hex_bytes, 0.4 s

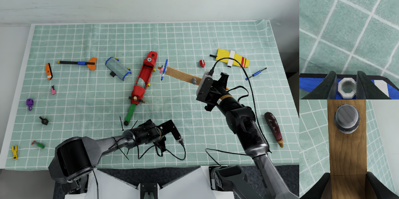R 219 683 323, -17 61 77, 27 -72 64, 30. L 46 896 164, 20 97 10, 45 0 -89, 17. Camera 928, 0 93 36, 100 0 0

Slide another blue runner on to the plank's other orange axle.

800800800800800800D578067FF7F9800800800F4D
